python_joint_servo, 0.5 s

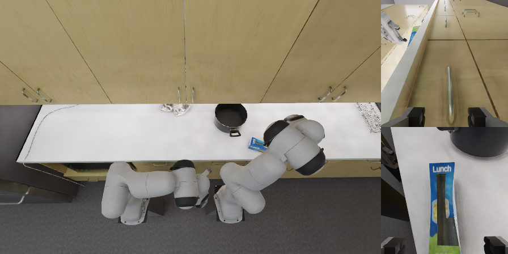R joints -57 13 3 -134 26 130 -98, 311 -640 128, 15 40 -91, 93 -36 0, 77. L joints -89 69 5 -117 140 88 -52, 198 -207 -108, 68 -74 0, 1 1 -100, 40. Camera -160 -46 1230, 48 -1 -88, -1 -100 1
right.servo_j([-0.993, 0.230, 0.046, -2.340, 0.462, 2.263, -1.707])
right.gripper.move(0.077)
left.servo_j([-1.558, 1.212, 0.091, -2.050, 2.449, 1.534, -0.914])
left.gripper.move(0.040)

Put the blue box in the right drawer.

right.gripper.move(0.078)
left.servo_j([-1.566, 1.234, 0.108, -2.025, 2.459, 1.547, -0.934])
